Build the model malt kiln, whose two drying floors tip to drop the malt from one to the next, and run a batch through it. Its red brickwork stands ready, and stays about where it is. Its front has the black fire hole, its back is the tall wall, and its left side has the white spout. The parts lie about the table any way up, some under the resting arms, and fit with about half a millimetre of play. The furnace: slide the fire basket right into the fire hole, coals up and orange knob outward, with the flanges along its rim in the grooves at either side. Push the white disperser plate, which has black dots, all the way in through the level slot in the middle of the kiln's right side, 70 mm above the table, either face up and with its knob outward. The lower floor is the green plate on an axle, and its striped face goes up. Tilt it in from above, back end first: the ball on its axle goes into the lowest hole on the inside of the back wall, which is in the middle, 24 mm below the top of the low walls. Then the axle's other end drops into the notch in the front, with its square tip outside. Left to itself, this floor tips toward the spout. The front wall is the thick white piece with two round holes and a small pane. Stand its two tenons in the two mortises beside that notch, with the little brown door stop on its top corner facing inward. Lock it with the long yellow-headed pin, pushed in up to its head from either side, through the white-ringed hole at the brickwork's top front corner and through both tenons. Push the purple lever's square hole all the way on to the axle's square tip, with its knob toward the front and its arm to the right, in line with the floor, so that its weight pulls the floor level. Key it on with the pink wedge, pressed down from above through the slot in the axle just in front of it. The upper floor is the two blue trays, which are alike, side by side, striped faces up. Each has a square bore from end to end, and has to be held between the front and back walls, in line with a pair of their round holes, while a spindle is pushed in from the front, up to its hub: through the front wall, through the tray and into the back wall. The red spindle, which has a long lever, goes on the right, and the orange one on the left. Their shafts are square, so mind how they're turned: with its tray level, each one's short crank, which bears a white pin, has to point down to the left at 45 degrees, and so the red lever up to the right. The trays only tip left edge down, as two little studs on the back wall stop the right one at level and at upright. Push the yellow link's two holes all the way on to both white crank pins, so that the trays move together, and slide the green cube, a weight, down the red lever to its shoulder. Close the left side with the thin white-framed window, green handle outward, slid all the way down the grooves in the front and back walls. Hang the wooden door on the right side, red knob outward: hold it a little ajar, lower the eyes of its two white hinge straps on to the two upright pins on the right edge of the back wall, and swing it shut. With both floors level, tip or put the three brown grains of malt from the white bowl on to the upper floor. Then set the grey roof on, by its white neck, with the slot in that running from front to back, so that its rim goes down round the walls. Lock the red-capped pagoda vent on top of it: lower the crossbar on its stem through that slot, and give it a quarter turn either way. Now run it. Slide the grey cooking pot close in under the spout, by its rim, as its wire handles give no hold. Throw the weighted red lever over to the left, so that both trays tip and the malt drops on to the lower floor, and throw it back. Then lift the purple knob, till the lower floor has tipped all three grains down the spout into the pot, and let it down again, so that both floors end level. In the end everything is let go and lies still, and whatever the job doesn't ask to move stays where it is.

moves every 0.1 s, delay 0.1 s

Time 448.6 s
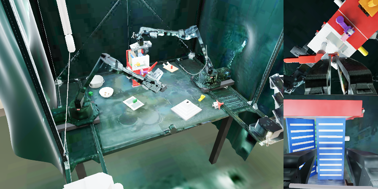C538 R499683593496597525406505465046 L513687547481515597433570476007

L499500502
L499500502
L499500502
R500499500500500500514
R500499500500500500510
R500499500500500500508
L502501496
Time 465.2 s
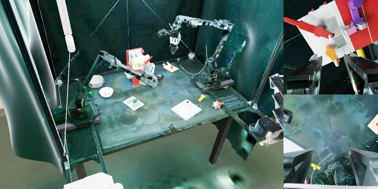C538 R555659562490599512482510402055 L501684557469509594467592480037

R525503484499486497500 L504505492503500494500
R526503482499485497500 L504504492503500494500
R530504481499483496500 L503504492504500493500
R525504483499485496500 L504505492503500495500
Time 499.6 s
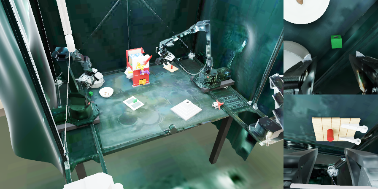C538 R561716629535587534565503424044 L409718547498600503451501413054

R508517504498502498500 L499511493497499500500
R508517504498502498500 L499510493497499500500
R508517504498501497500 L499511492496500500500
R508516503498501497500 L499510492497500500500
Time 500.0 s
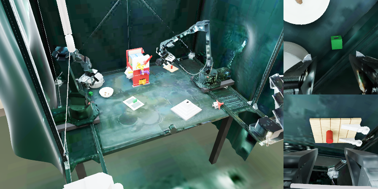C538 R562719630535587533564504423044 L409719547498600503451502413054

R506513502498501497500 L499509492497500500500
R506512501498501497500 L500508492497500500500
R505511500498501498500 L500507493497500500500
R505510500498501498500 L500507492496500500500
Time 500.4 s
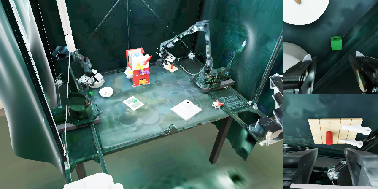C538 R563720631535587533564503423044 L409719547498600503451502413054

R505509500498501497500 L500507492496500500500
R505509500498501497500 L500505494
R503507500 L500503497
R502504500 L499502498
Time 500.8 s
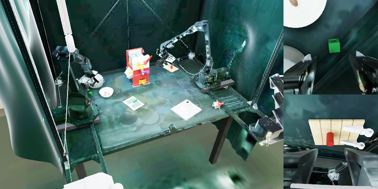C538 R564721631537587532563502423044 L409721546498600500451499413054

R501503499
hold
hold
hold
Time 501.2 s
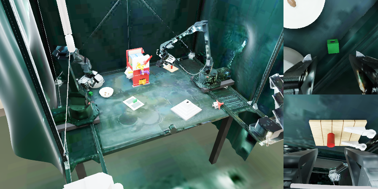C538 R564722631538587532563501422044 L409721545498600500451499413054

hold
L500503500500499500488
L501506500500499500488
L501507500501498500493
L501507500
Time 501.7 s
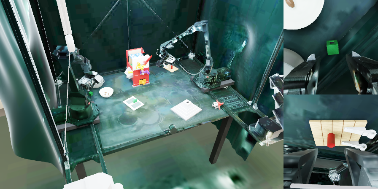C538 R564722631538587532563501422044 L409723545498600499451499413043

L501507500
L501507500500498500500
L501507500
L501508499
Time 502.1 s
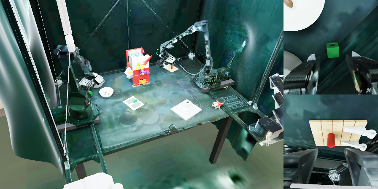C538 R564722631538587532563501422044 L409725545498600500453499412043

L501508499500498500500
L501508500
L501508500
L501508500500498500500
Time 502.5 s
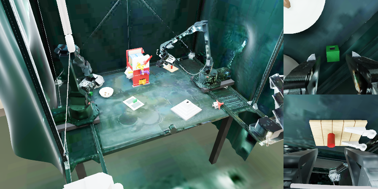C538 R564722631538587532563501422044 L409728545498600499454499411043

L501508500
L501508500
L501508500
L501508500
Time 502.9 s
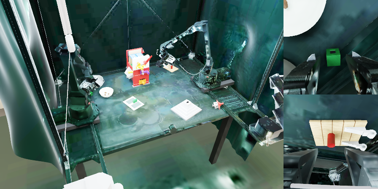C538 R564722631538587532563501422044 L409731545498600499455499411043

L501509500
L501509500
L501505500
L501502500
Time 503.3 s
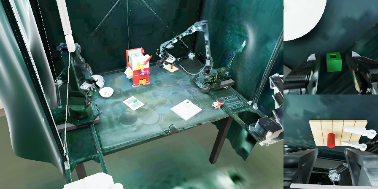C538 R564722631538587532563501422044 L409733545498600499455499411043

hold
hold
hold
L501500500501499500460
L501500500501500500460
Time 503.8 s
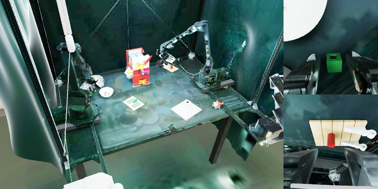C538 R564722631538587532563501422044 L409733545498600499456499410029

L501500500500500501471
L501500500500500501479
L501500500500501500479
L500500500500501500479
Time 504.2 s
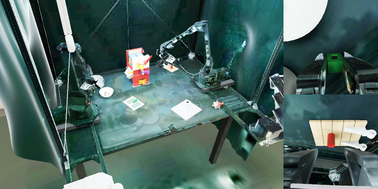C538 R564722631538587532563501422044 L409733545498600500456499410022

hold
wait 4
L500490500
L500480500
L506462504503498499490
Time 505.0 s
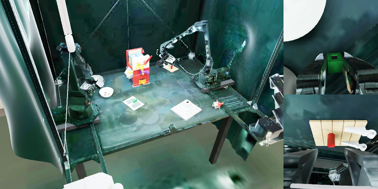C538 R564722631538587532563501422044 L409731543498600498456498410022

L511448509506497498490
L518440511508495497490
L521437512509493496490
L524435512510493496490
